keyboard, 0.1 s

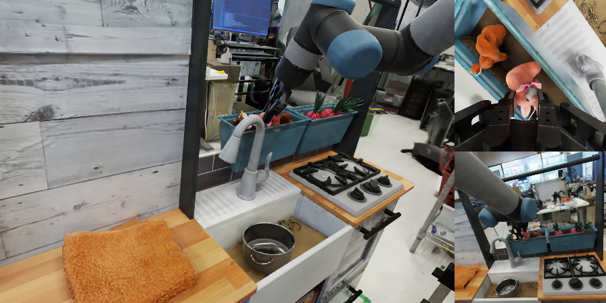R 134 211 703, -23 92 31, -11 29 -95, 24. Camera 509, 6 43 90, 99 -14 0

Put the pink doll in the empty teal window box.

> a1 x20
